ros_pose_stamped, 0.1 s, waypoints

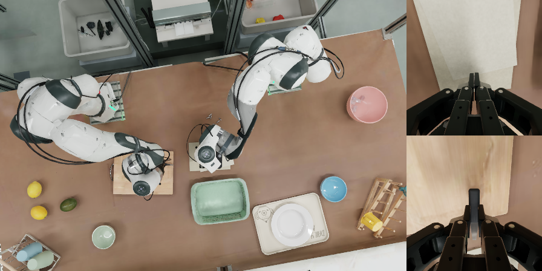R 363 -230 68, -20 12 -97, -94 26 22, 12. L 354 -19 67, 3 -6 -100, 98 -21 4, 4. Camera 344 -4 1380, -7 1 -100, 18 98 0
right_pose: {position: {x: 0.3631, y: -0.2303, z: 0.0683}, orientation: {x: 0.600, y: -0.792, z: -0.107, w: 0.045}}
right_gripper: {position: 0.0123}
left_pose: {position: {x: 0.3538, y: -0.0189, z: 0.0670}, orientation: {x: 0.777, y: 0.629, z: -0.010, w: 0.033}}
left_gripper: {position: 0.0040}

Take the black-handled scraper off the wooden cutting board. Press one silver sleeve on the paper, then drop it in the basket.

right_pose: {position: {x: 0.3530, y: -0.2022, z: 0.0680}, orientation: {x: 0.621, y: -0.760, z: -0.165, w: 0.093}}
right_gripper: {position: 0.0000}
left_pose: {position: {x: 0.3469, y: -0.0226, z: 0.0766}, orientation: {x: 0.769, y: 0.631, z: -0.081, w: 0.068}}
left_gripper: {position: 0.0000}
